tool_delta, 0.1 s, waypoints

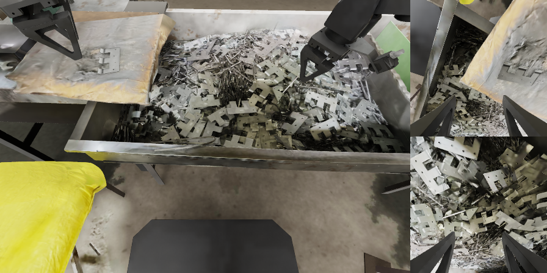R 250 290 349, -5 100 8, -75 1 -66, 61. L -242 198 314, 8 100 4, -42 0 91, 60. Base. Camera 503, 0 86 51, 100 0 0

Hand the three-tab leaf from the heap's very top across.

R500501500500500500501 L500500500500499500501 B520500500
